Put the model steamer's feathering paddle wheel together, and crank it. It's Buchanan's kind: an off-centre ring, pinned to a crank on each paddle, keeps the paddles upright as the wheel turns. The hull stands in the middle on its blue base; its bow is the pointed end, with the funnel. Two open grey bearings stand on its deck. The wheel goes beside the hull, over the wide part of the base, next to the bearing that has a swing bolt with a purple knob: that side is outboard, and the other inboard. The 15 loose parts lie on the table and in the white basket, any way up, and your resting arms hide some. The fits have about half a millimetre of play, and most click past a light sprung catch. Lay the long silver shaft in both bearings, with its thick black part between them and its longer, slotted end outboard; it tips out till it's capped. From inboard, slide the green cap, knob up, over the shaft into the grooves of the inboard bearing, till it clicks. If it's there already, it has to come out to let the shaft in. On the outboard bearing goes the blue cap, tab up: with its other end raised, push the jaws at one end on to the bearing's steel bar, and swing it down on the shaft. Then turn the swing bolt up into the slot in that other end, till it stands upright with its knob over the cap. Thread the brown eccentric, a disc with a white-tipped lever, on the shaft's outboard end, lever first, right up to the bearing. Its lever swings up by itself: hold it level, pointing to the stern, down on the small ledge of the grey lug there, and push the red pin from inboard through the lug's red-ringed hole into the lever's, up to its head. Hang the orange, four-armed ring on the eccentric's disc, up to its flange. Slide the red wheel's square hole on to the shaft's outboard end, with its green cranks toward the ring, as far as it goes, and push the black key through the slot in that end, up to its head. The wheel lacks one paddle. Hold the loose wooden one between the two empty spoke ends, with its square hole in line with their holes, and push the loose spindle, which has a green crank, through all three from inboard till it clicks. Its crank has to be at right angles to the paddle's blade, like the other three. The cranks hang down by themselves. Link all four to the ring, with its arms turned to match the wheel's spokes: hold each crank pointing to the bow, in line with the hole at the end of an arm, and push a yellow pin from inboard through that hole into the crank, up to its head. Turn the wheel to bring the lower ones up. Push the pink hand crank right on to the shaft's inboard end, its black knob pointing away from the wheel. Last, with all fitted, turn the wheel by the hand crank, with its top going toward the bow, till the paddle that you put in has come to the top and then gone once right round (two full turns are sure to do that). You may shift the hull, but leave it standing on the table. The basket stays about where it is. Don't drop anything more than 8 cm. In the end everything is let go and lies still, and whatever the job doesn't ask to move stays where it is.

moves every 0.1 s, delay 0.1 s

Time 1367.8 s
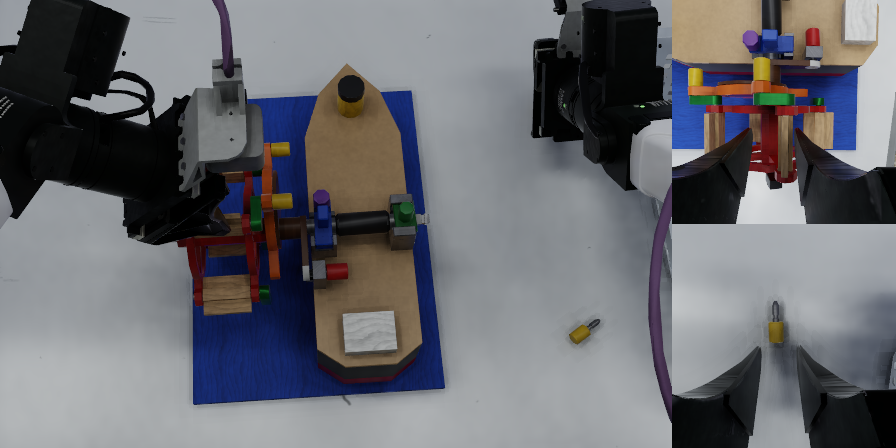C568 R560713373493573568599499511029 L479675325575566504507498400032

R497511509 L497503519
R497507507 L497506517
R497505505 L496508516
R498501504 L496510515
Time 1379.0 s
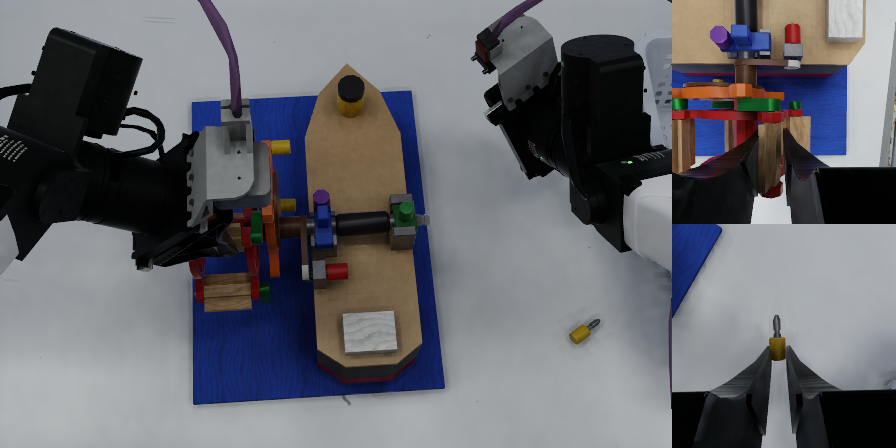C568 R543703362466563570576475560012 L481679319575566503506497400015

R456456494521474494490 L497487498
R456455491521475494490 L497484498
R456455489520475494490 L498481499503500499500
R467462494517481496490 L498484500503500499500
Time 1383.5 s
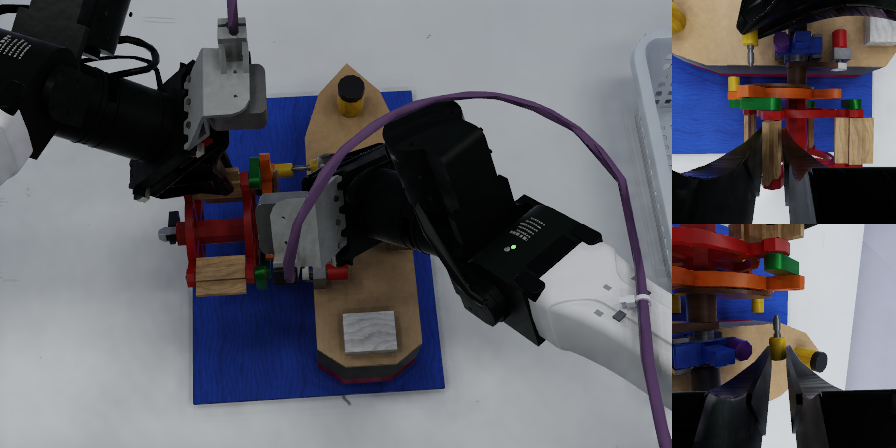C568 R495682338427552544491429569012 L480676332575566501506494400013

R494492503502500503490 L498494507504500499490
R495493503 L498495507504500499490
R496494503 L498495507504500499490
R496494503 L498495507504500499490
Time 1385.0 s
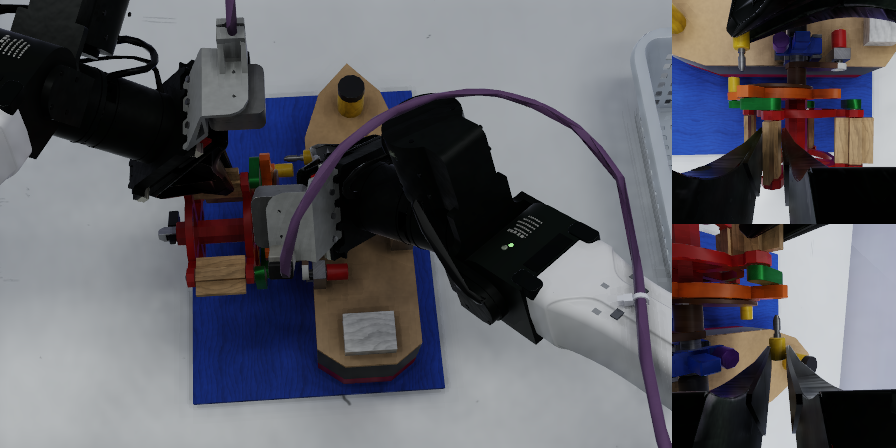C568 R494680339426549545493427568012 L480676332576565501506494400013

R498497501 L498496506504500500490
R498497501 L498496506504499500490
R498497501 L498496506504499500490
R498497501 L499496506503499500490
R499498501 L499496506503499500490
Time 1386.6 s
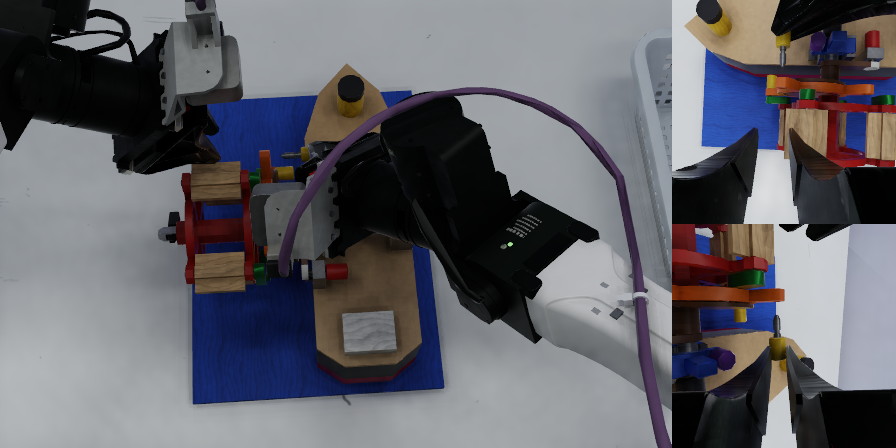C568 R493679340425548546494426567012 L477672340578562511510506401020

L508508480492503504500
L508509480491503504500
L508509479491503504484
L508509479491503503484
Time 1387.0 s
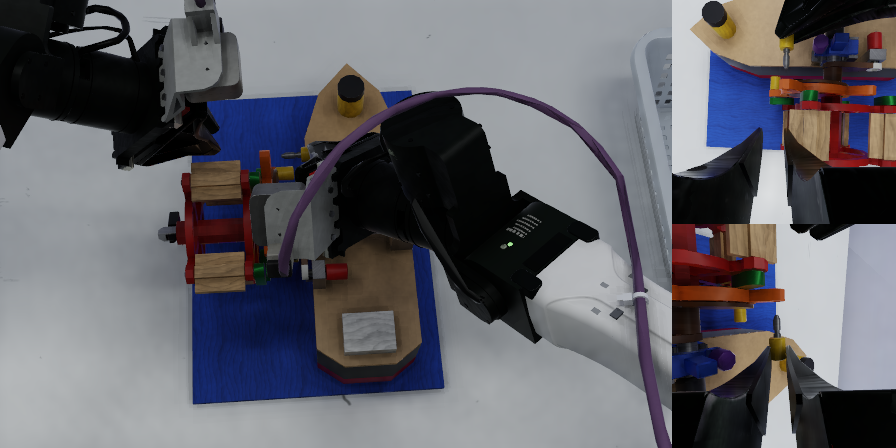C568 R493679340425548546494426568012 L477672340578562512509507401013

L509509479491503503490
L509509479491503503500
L509509479491503503500
L508509479491503503500
L508509479490503503500
L507509479491503503500
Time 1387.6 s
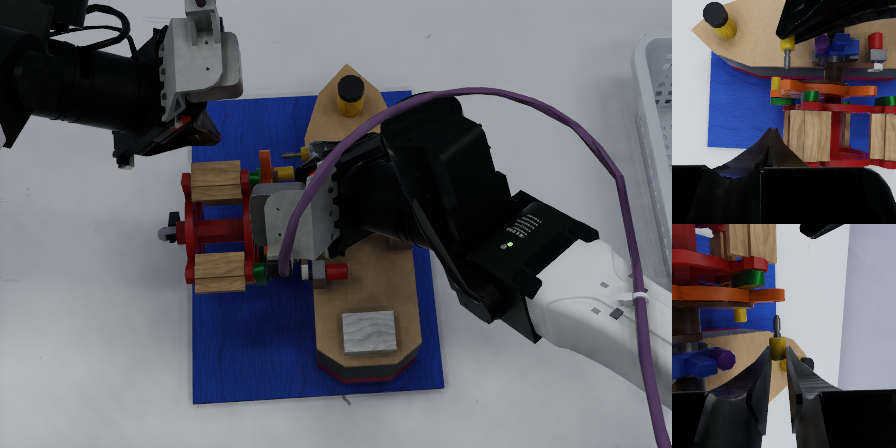C568 R493679340425548546494426568012 L477672340578562512509507401000

L507509480491503503500
L507509480491503503500
L507509480491503503500
L507509480491503503500
L506509480491503503500
L504509482491502503500
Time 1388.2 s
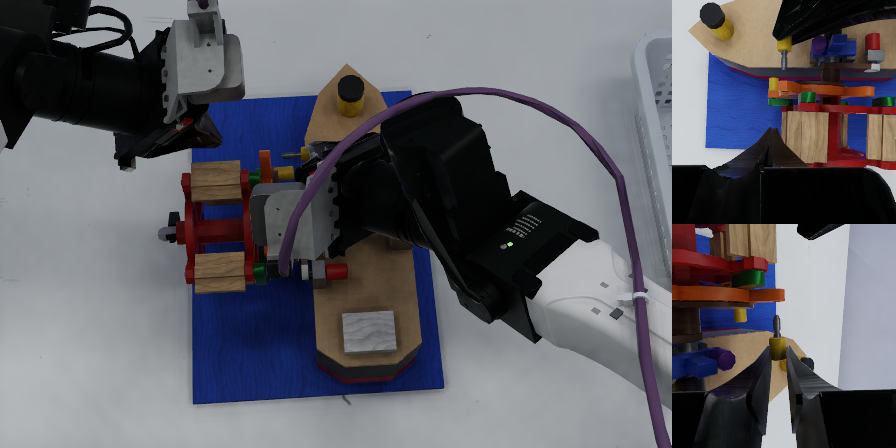C568 R493679340425548546494426568012 L477672340577562510508506401000

L502507486493501503500
L500506490494500503500
L499506492495500502500
L500505492495500502500
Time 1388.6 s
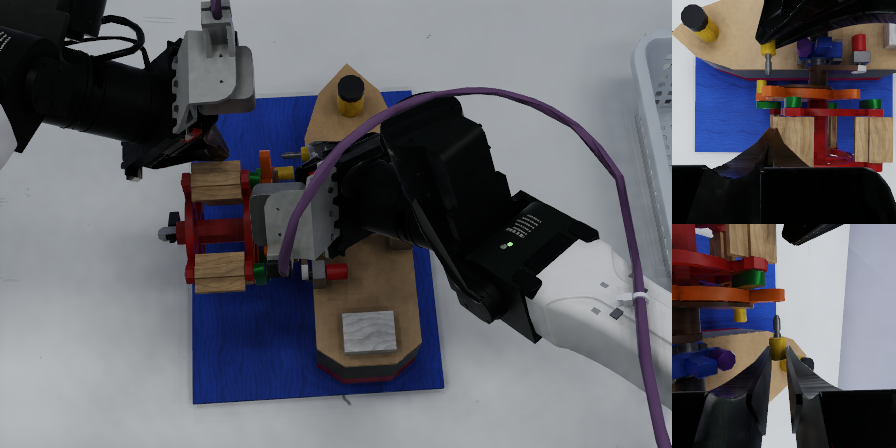C568 R493679340425548546494426568012 L479673337577564507507504400000

L500505492495500502500
L500505492495500502500
L500505492495500501500
L500505493495500501500
L500505492495500501500
L501505492495500501500
L500505492495500501500
L500505492495500501500
L503503491494501501533
L505501490493501501533
L505499490493501501528
L505499491493501501500
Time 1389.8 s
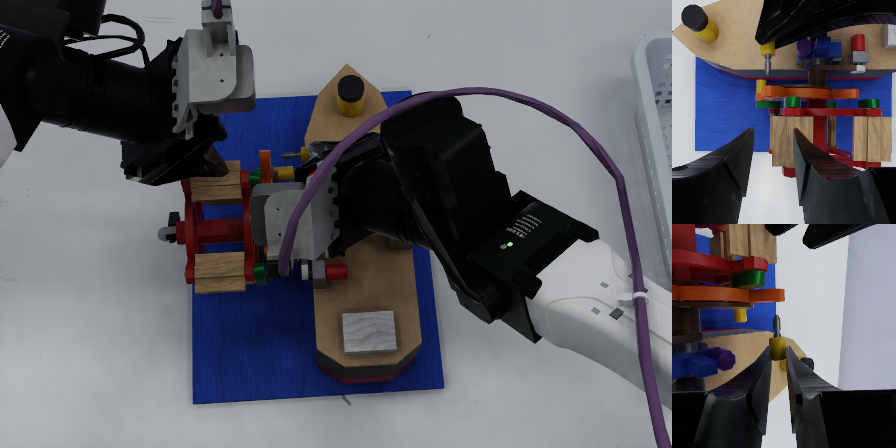C568 R493679340425548546494427568012 L479671337577564507506504400032

L503504491493501501500
L502507491492500501500
L501510491492500501500
L501510492492500501500
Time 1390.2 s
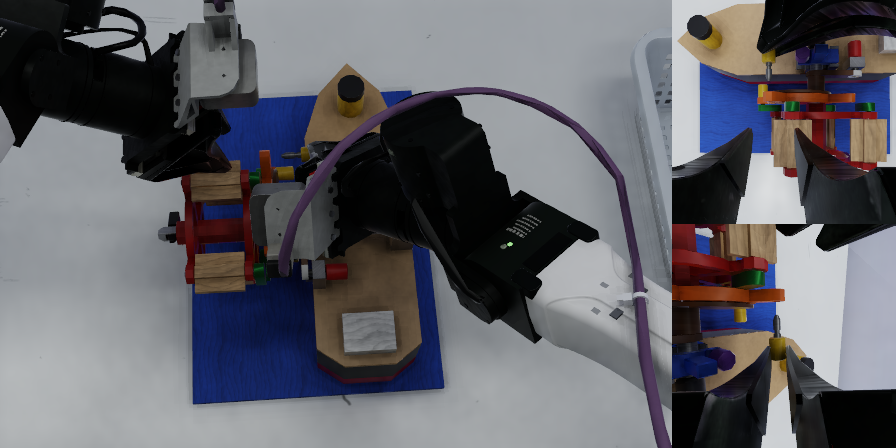C568 R493679340425548546494427568012 L480669337577564507506505400032

L501510492492500501500
L502510492492500501500
L502510492492500501500
L502510492492500501500
L502510492492500501500
L502510492492500501500
L502509493493500501500
L501507495495500501500
L501503497497500500500
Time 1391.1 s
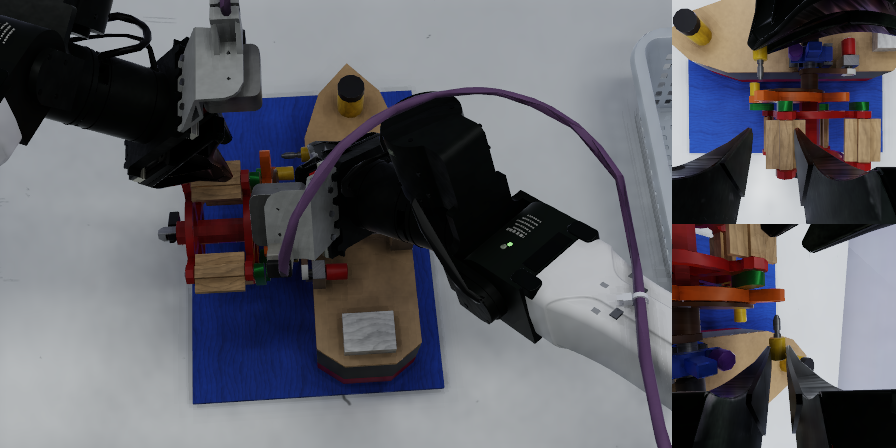C568 R493679340425548546494427568012 L480671336576565504505500400032

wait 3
L500504498
L500509498
L500513498
L500516498
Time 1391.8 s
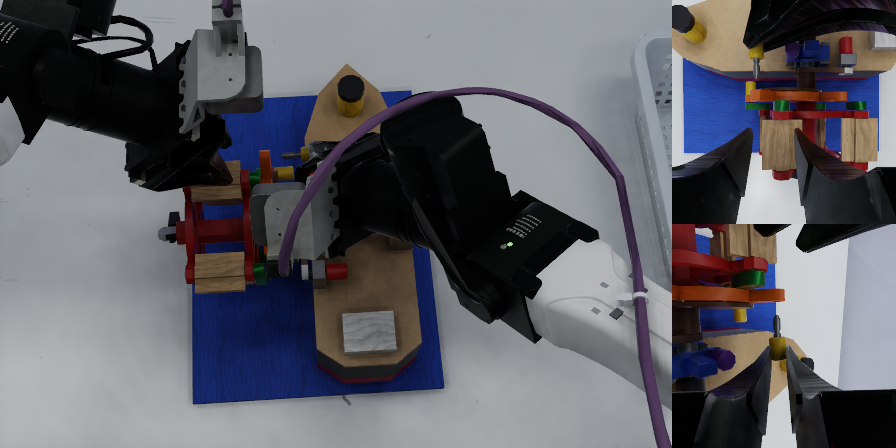C568 R493679340425548546494427568012 L480672335576565503505499400032

L500518498
L500516499
L500515500
L501516500
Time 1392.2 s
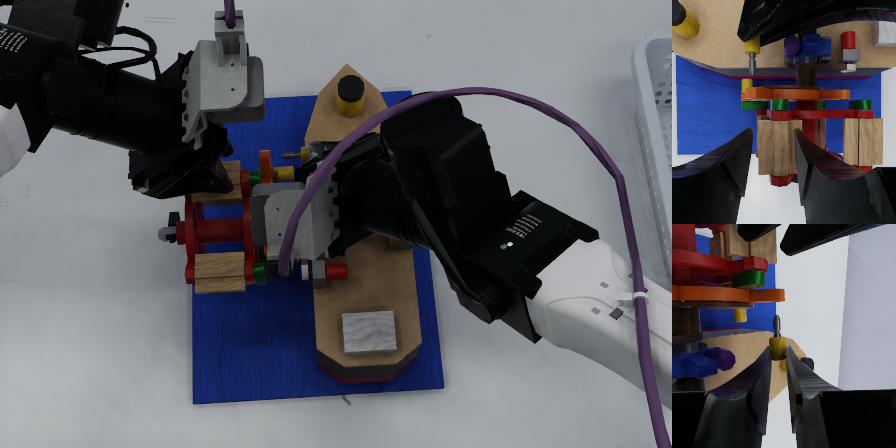C568 R493679340425548546494427568012 L480676335576565503505498400032

L501513499
L500510499
L500507498500500500482
L500506496500500500482
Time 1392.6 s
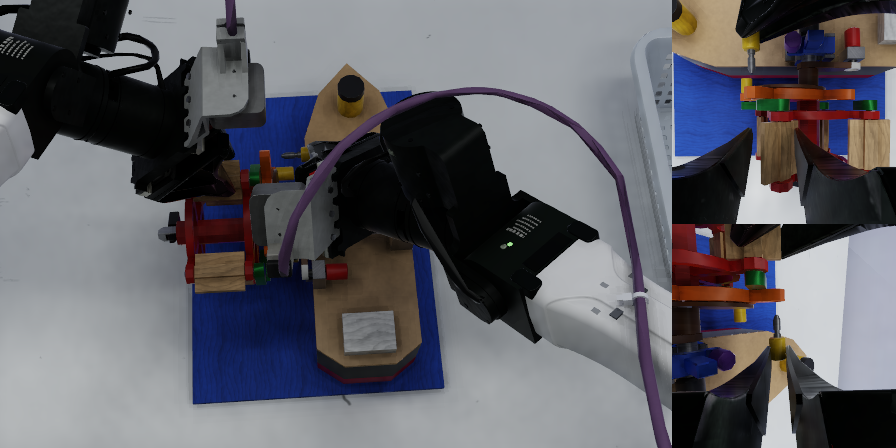C568 R493679340425548546494427568012 L480678335576565503505498400030

L500505494500500500486
L500505493500500500493
L500505493500500500493
L500505493500500500493
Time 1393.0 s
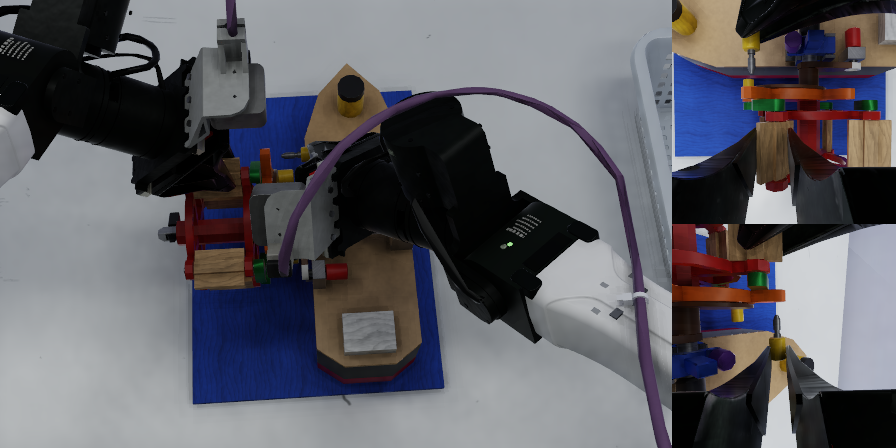C568 R493679340425548546494427568012 L480678335576565503506499400022

L499501493
L498498493
L497495494
L496492494
L497489494
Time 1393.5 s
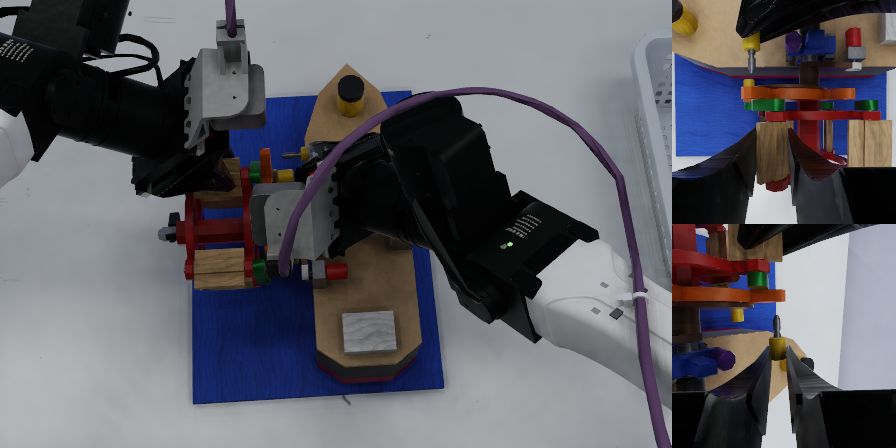C568 R493679340425548546494427568012 L480678335576565503506499400022

L497486494
L497487495
L497489498
L497490500503499500490
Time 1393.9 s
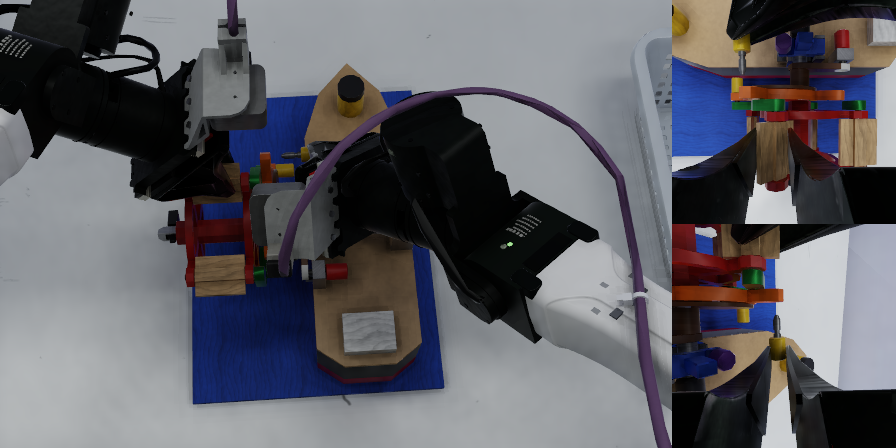C568 R493679340425548546494427568012 L480677333576566501505496400022

L497491501504499500490
L497491501504499500490
L497491501504499500490
L497491501504499500490
L497491501504499500490
L496491502504499500490
L497491502504499500490
L497492502504499500490
L497492502504499500504
L497492502504499500490
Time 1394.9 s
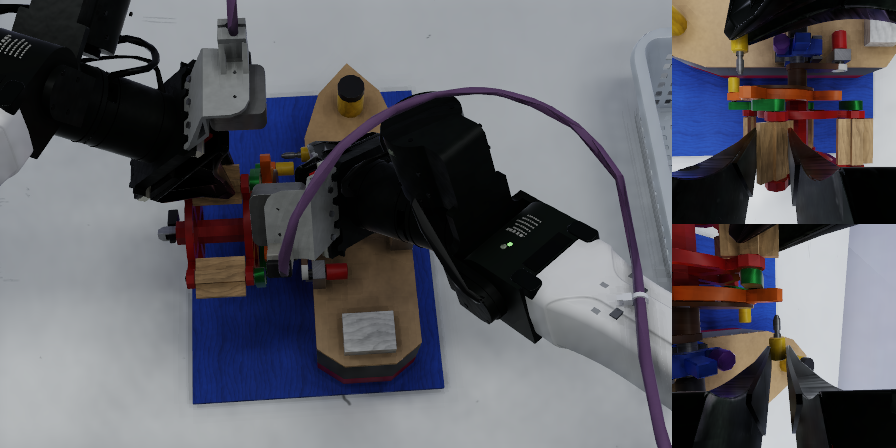C568 R493679340425548546494427568012 L480676333576566501505495400022

L497492502504499500493
L497496503504499500493
L497501504504498499493
L497504506504499499490
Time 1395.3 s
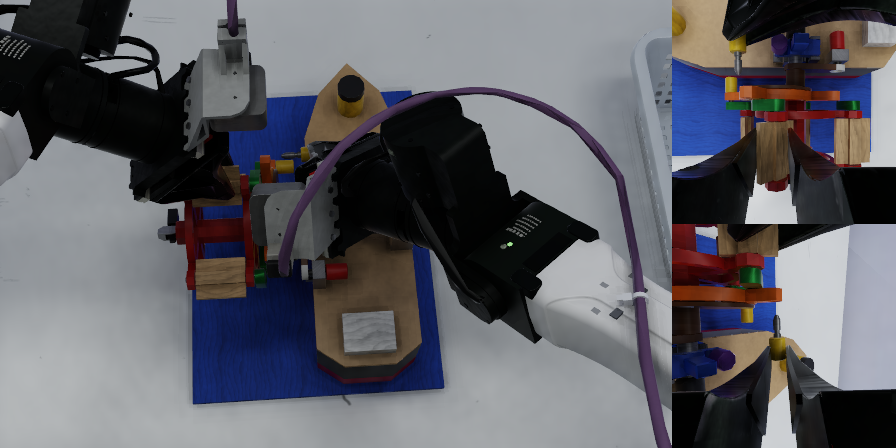C568 R493679340425548546494427568012 L480676332575566501505495400022

L497506508504499499490
L497507510503499499490
L497509511
L497511512503499499514
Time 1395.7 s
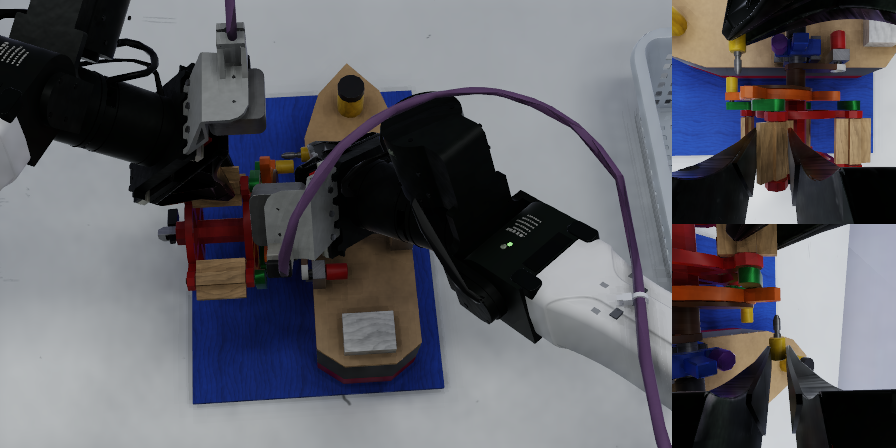C568 R493679340425548546494427568012 L480676332576565502506496400022

L497513512502499499506
L497514512
L497518507
L498518505
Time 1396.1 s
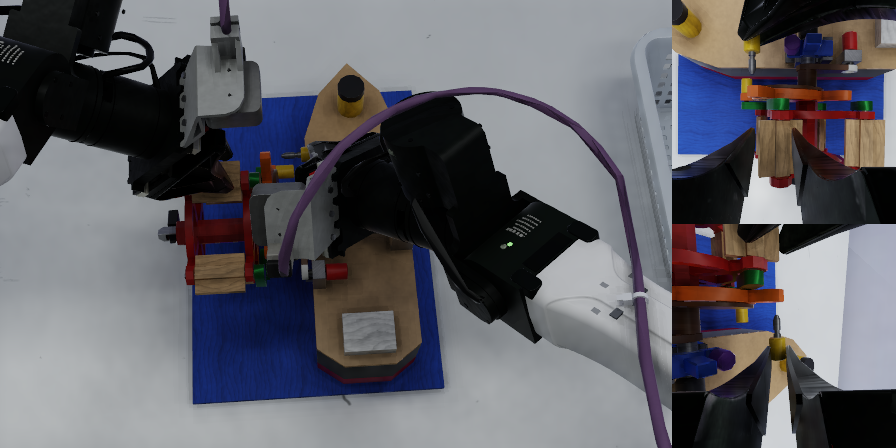C568 R493679340425548546494427568012 L480676335576564505507500400027

L498519504
L498518503
L498518503
L499518500497501501487
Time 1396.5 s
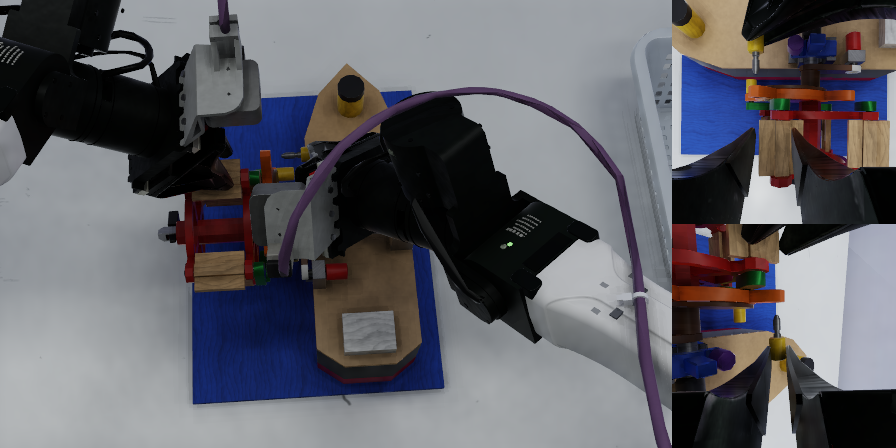C568 R493679340425548546494427568012 L480676335577564506507501400027

L501518497497501501487
L500518496497501501490
L500517495497501501492
L500517494497501501492
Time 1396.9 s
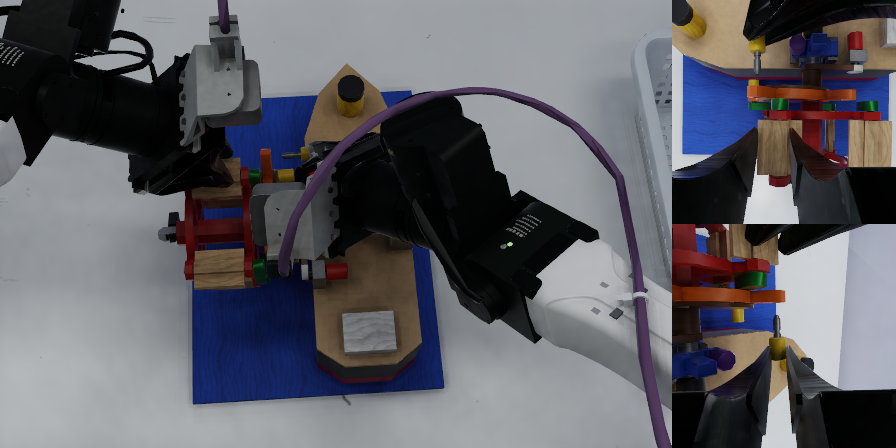C568 R493679340425548546494427568012 L479676335577564506507501400023

L500517494497501501492
L500517495496501501490
L500517495496501501490
L500517495495501502490
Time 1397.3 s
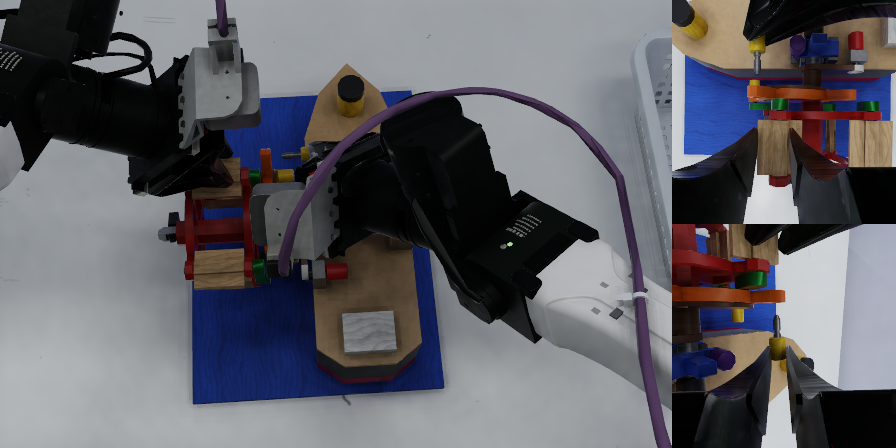C568 R493679340425548546494427568012 L479676335577564507507502400023

L500517495495501502490
L500517495496501501490
L500517495496501501490
L500517495495501502490
L500517495495501501490
L500517495495501501490
L500517495495501501490
L500517495495501502490
L500517495495501502490
L500517495495501501490
L500510498495501501514
L499503502495501501512
L499505502495501501510
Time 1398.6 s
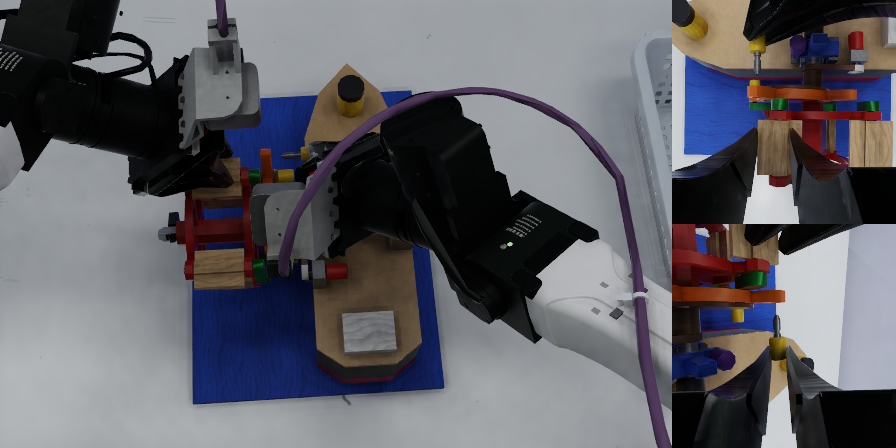C568 R493679340425548546494427568012 L479676335577564506507502400034

L500506504496501501500
L500511502496501501500
L499514501496501501500
L499515502497501501500
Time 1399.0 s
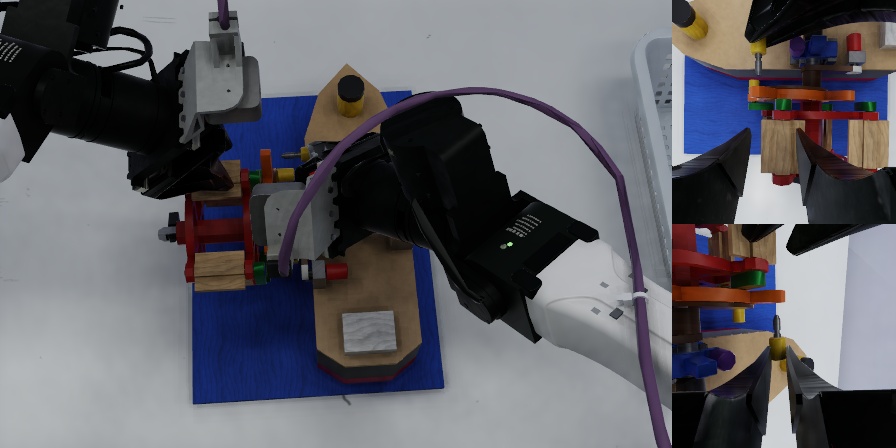C568 R493679340425548546494427568012 L480675336576564506507501400035

L499516502497501501500
L499518502497501501500
L499520502497501501500
L499521503497501501500
L499521503497501501500
L499520502497501501500
L499519502497501501500
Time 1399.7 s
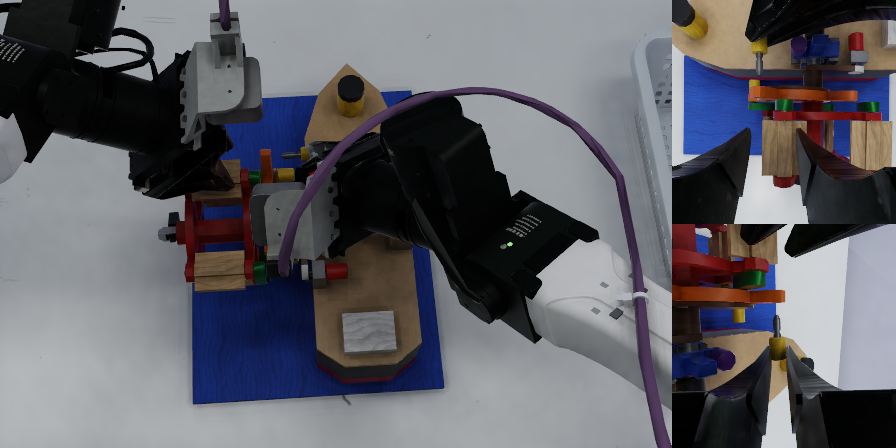C568 R493679340425548546494427568012 L480676336576564506507501400035

L499519502497501501500
L499518502497501501500
L499518501497501501500
L499518501496501501500
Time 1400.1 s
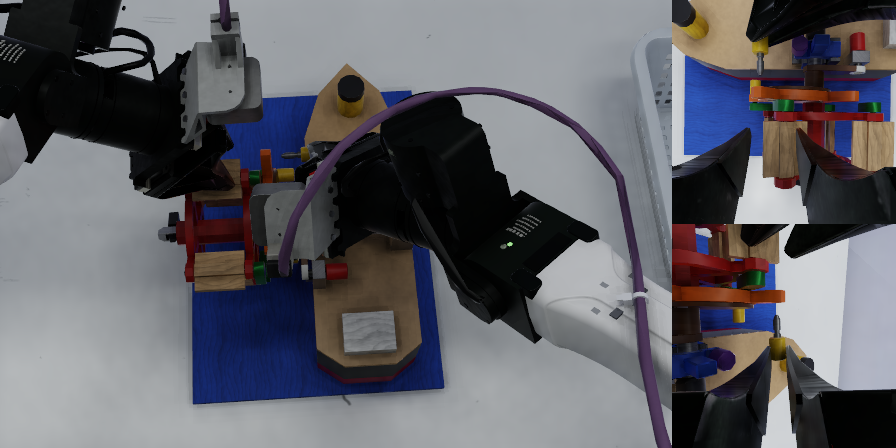C568 R493679340425548546494427568012 L480676336577564506507501400035

L499518501496501501500
L499518501496501501500
L499518501496501501500
L499517501497501501500
L499515501497501501500
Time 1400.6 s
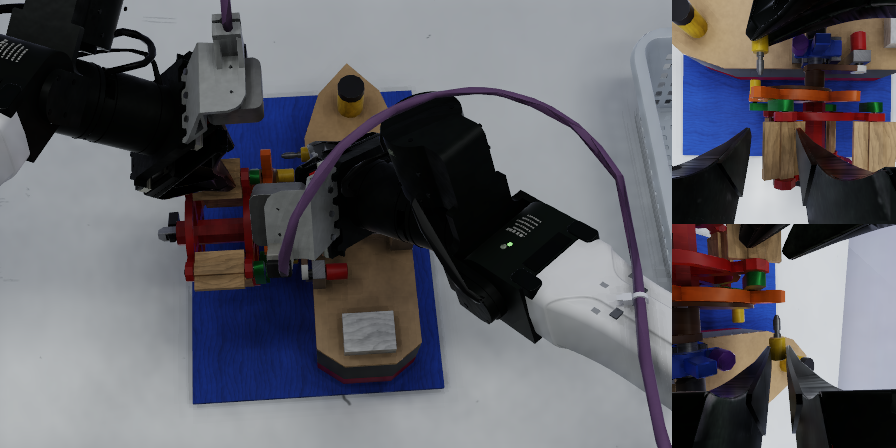C568 R493679340425548546494427568012 L480678336576565505507500400035

L498510500
L499504500
L499503500
L499503500
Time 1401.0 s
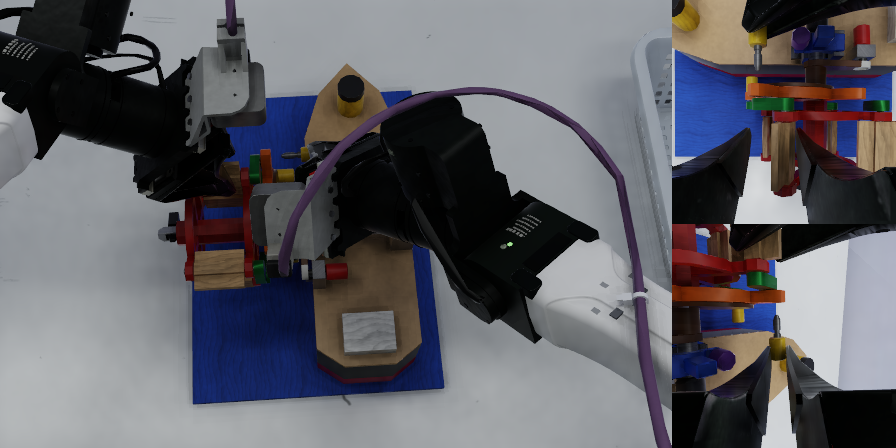C568 R493679340425548546494427568012 L480680336576565504507498400035

L499503500
L499503500
L499503500
L499503500
L500503500
L500502500
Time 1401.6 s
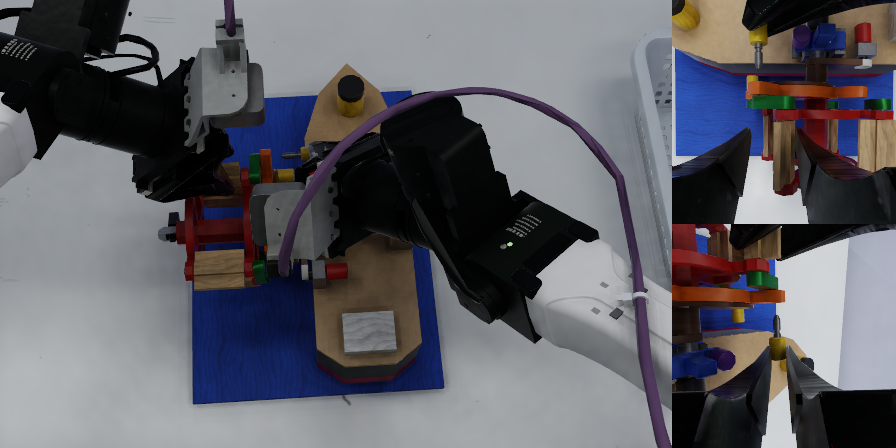C568 R493679340425548546494427568012 L479680336576565504506499400035

hold
hold
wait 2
L502500496
L503499492
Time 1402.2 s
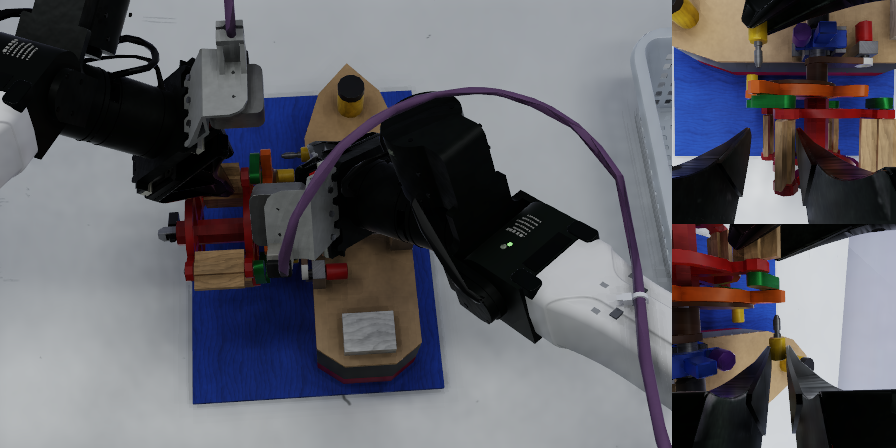C568 R493679340425548546494427568012 L479680336576565504506498400035

L503498490500500499482
L503495489501500499482
L504490492502500499486
L505485495503500499500
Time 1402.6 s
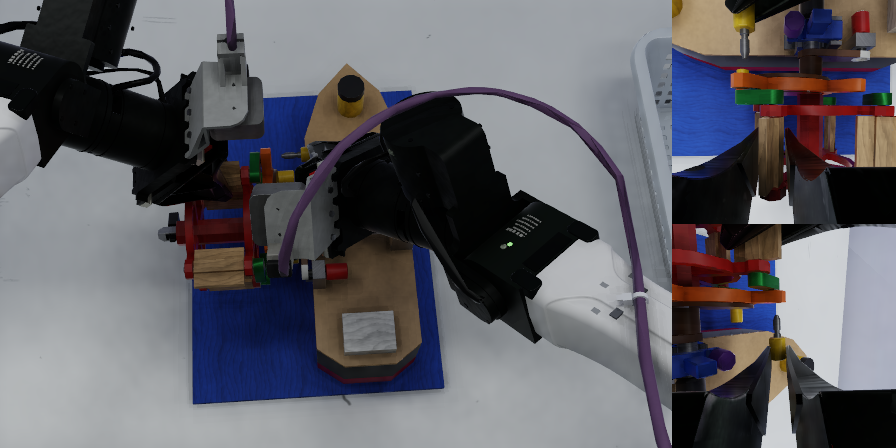C568 R493679340425548546494427568012 L479684334575566502506496400017

L505481497503500499500
L505479497503500499500
L504475498503500499500
L502471499503500499500
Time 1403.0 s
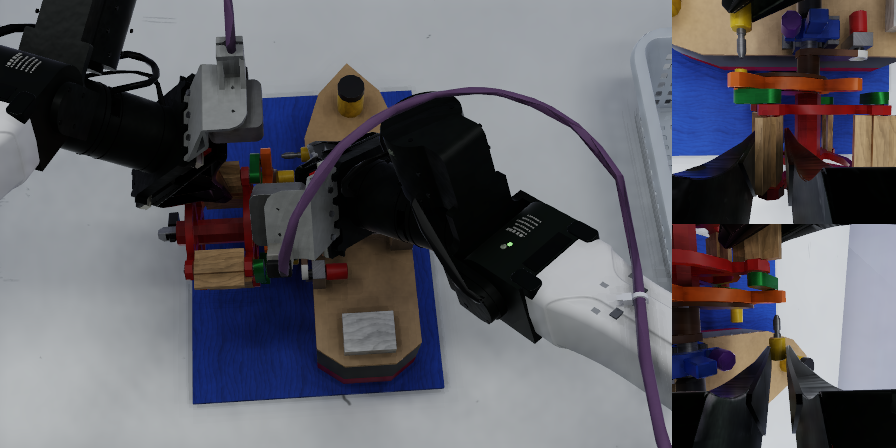C568 R493679340425548546494427568012 L478683334575566502506496400017

L502468499503500499500
L503468500503500498500
L503473499503500498500
L502478498503500498500
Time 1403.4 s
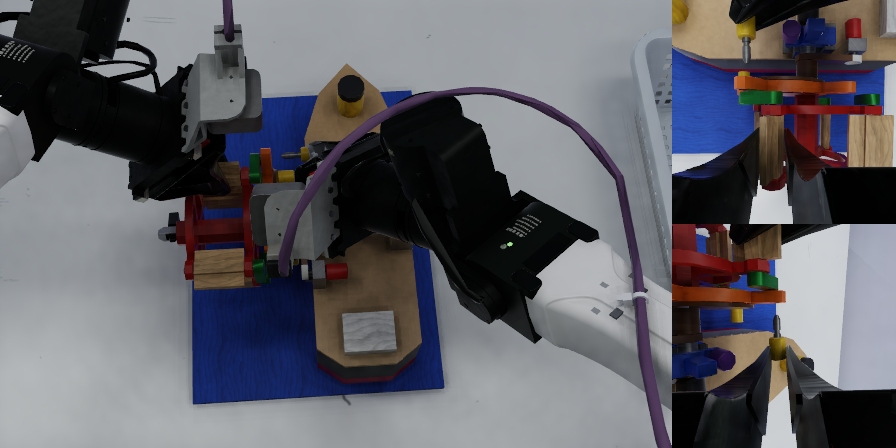C568 R493679340425548546494427568012 L479680334575566502506496400017

L502480498503500498500
L503480498503500498500
L503480498503500498500
L503480498503500498500
L503480498503500498500
L502480498503500498500
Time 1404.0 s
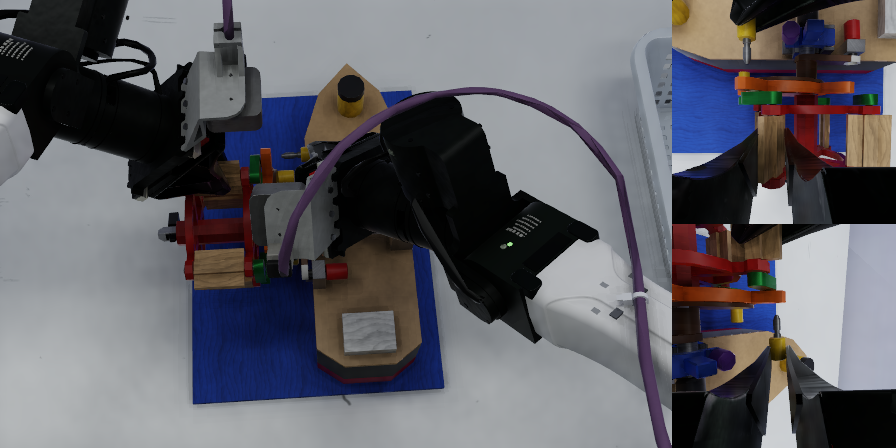C568 R493679340425548546494427568012 L479679334575566502506496400017

L503481499503500498500
L503485499
L503491499
L502494498
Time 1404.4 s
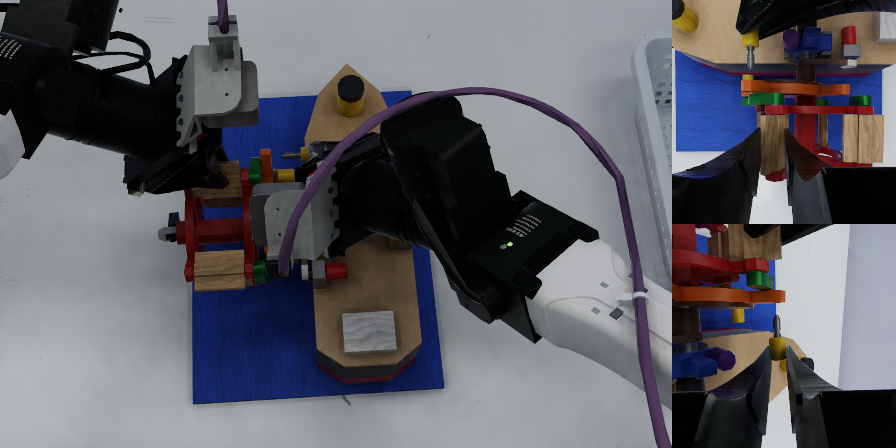C568 R493679340425548546494427568012 L479676334576565504506498400017

L502495498
L502495498
L502495498
L502495498
L502495498
L502495499
L502495499
L502496499
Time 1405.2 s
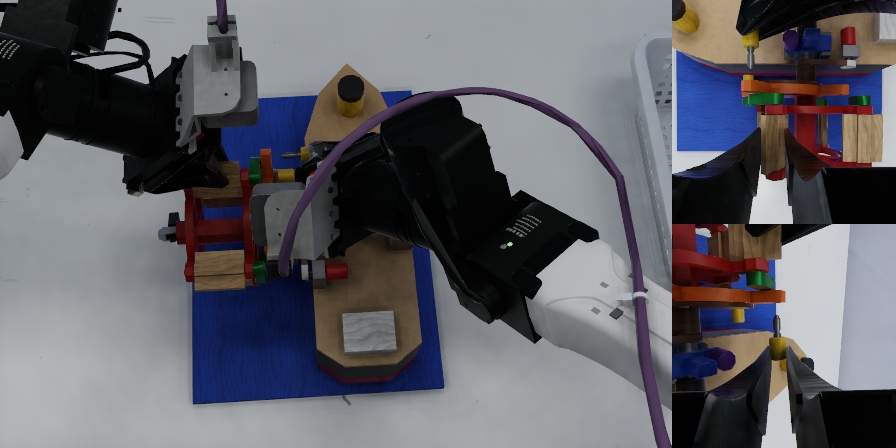C568 R493679340425548546494427568012 L479675334576565504506499400017

L502497499
L502498499
L502498499
L502498499
L502498499
L502498499
L502498499
L502498499
L502499499
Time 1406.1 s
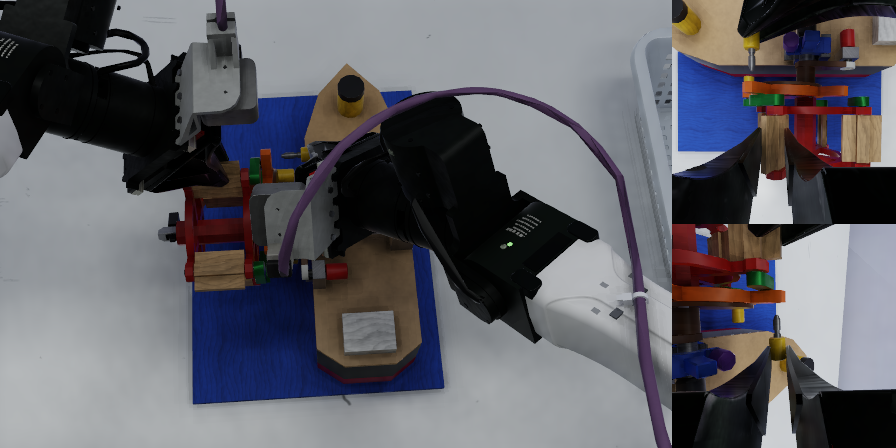C568 R493679340425548546494427568012 L479675334576565504506499400017

hold
hold
hold
R499500500 L502500498500501500483
R498500500499501500490 L503499496500501500483
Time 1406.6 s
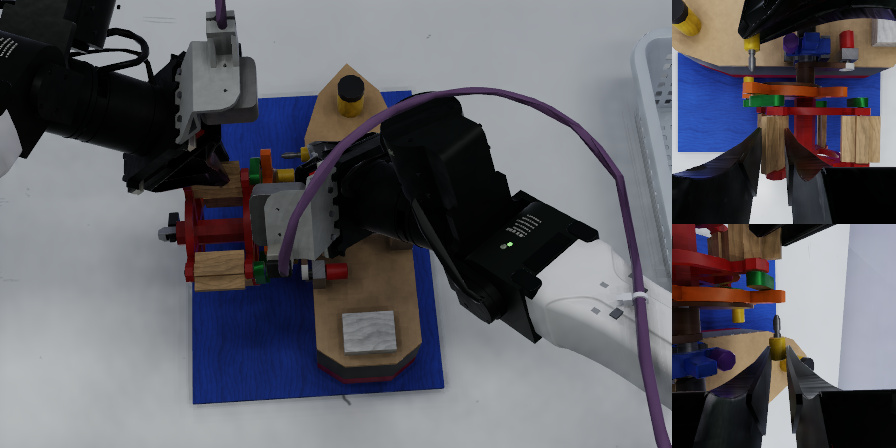C568 R493679340425548546494427568012 L479675334576565504507498400014

R497500500 L502500497500501500488
R496500500 L501500498
R495500500500501501490
R494499500
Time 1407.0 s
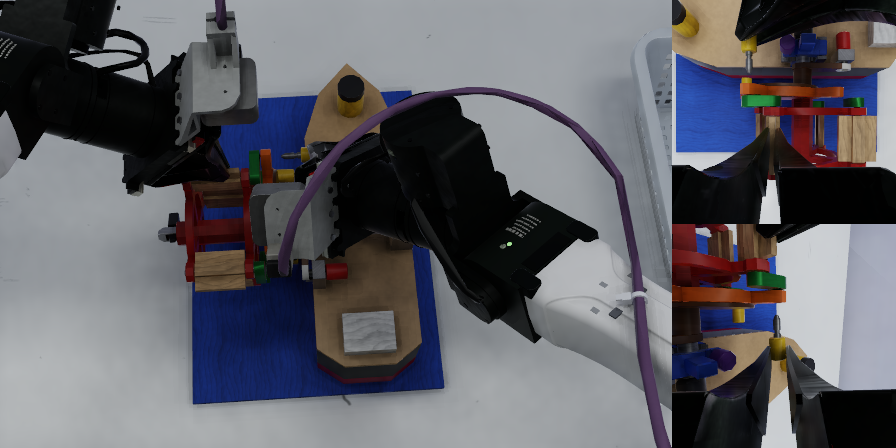C568 R493680340425549545494427568012 L479674334576565504506498400004

R495498500
R496498501
R497498502
R498498502
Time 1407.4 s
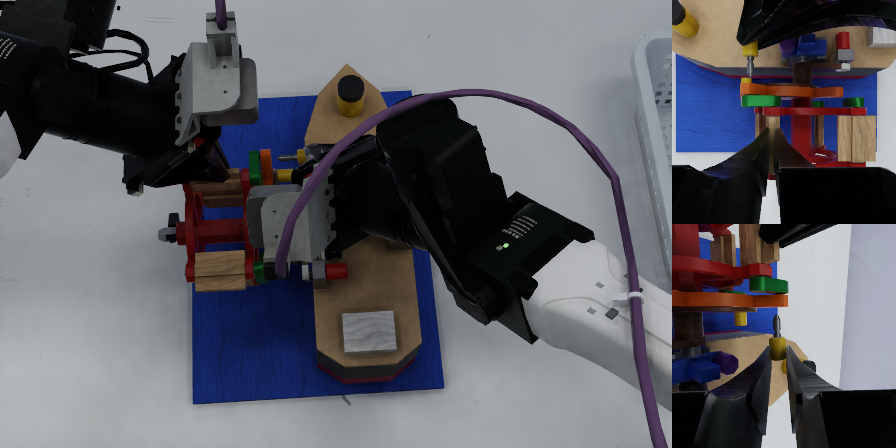C568 R493680339425548545494427568012 L479674333576565503506498400005

R498498501
R498498501
R498498502
R498498501
R498498501
R498498501
R498498501
R498498501
R498498501
R498499502
R499499502
R500499502
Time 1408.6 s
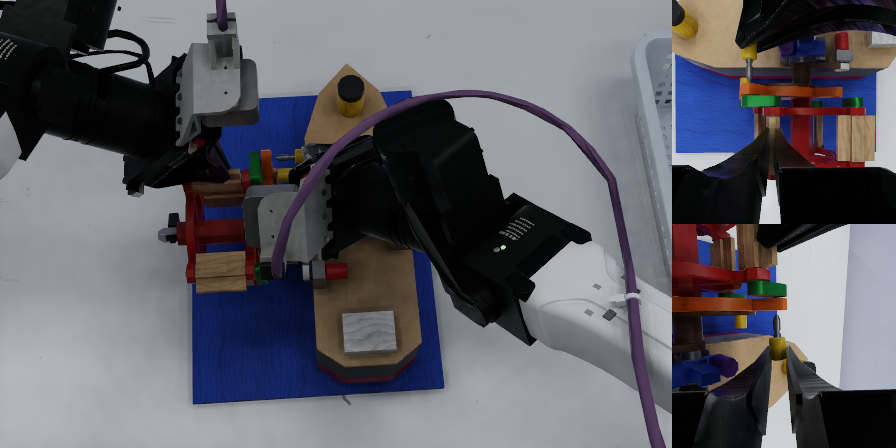C568 R492680339425548546494427568012 L479674333576565503506498400005

R500498501
R500497501
R499497501
R499497501
R498496502
R497496502502500501490
R496496502
R495495502
R496496501
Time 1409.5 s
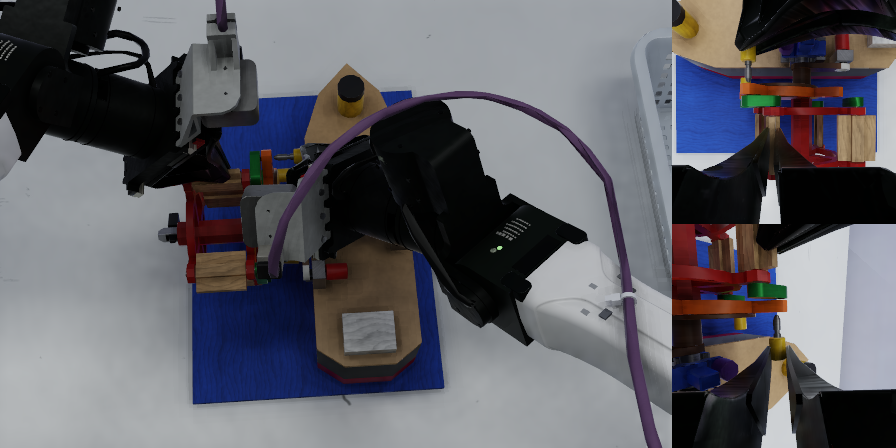C568 R491680339425548546495426567012 L479674333576564504506498400005

R495497501502500500490
R495496501
R494496501503500501490
R493495501503500501490
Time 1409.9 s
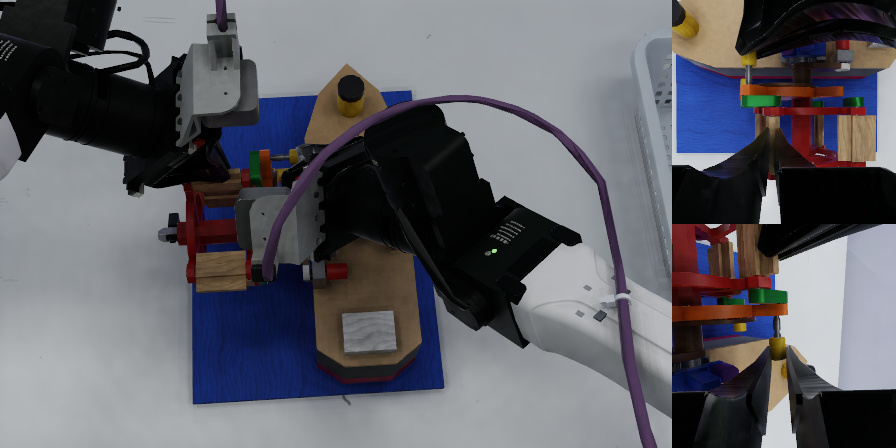C568 R491680339426547547495426567012 L479674333576564504506499400005

R493495500503500501490
R493497500
R495497501502500500490
R495498501
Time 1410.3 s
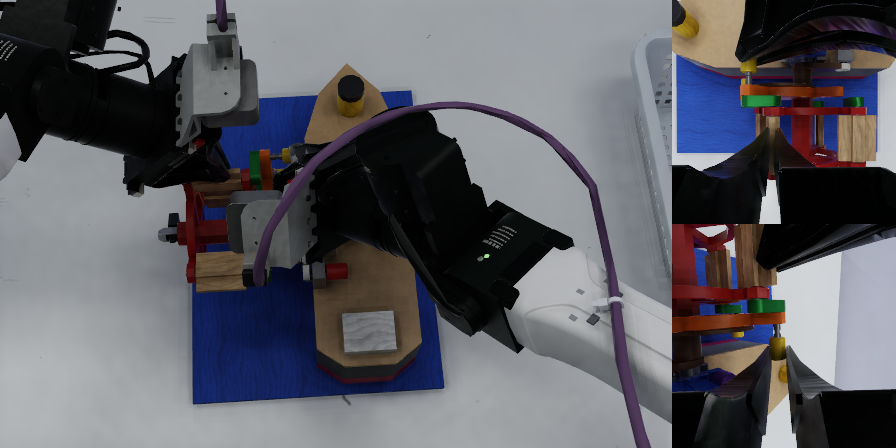C568 R489679339426546548495424565012 L479674333576564504506499400005

R494497501502499501490
R493497501
R494497500
R496497501
